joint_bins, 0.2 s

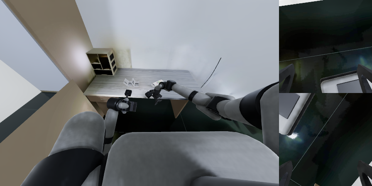R joints -33 26 -43 -80 -29 -4 -79, 517 -57 69, -17 28 -94, 85 53 0, 89. L joints 22 21 -5 -149 28 86 18, 426 142 123, 55 -13 -82, -22 -97 0, 89. Torso joints 600. Base. Camera 65 58 637, 70 0 -72, -1 -100 -1

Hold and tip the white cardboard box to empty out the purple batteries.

128 128 128 128 128 128 128 253 128 128 128 128 128 128 128 255 128 135 125 128
